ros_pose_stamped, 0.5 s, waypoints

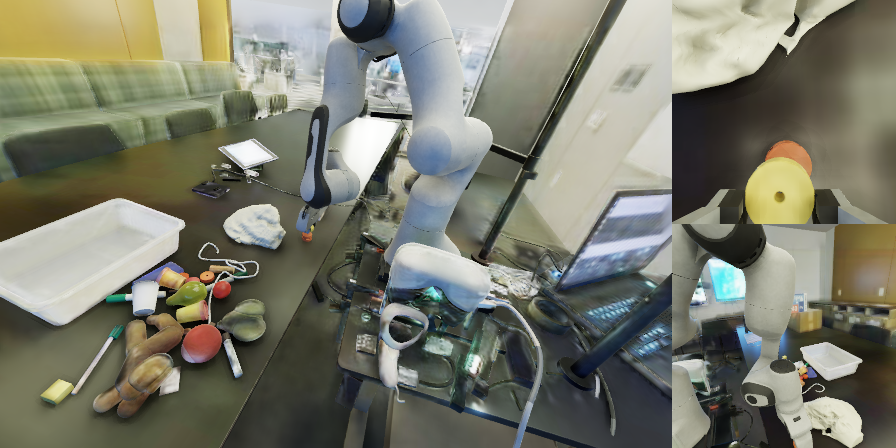R 335 -114 61, 10 1 -100, -5 -100 -2, 35. Camera 99 640 587, 16 -83 -54, -95 -28 14
pose: {position: {x: 0.3350, y: -0.1141, z: 0.0608}, orientation: {x: -0.998, y: 0.027, z: -0.049, w: 0.007}}
gripper: {position: 0.0350}

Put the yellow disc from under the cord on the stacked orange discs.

pose: {position: {x: 0.3390, y: -0.1190, z: 0.0404}, orientation: {x: -0.998, y: 0.026, z: -0.054, w: 0.003}}
gripper: {position: 0.0314}
